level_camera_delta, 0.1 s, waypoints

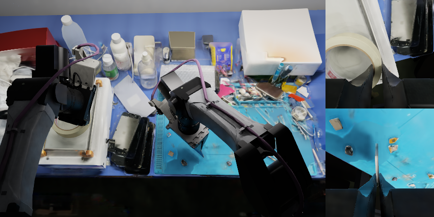R 59 811 289, 1 100 -2, 70 1 71, 3. L -233 687 327, 12 91 39, 95 1 -32, 13. Camera 867, -4 89 45, 100 5 0

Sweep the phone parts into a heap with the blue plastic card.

R472495456503484501497 L500500500500500500487
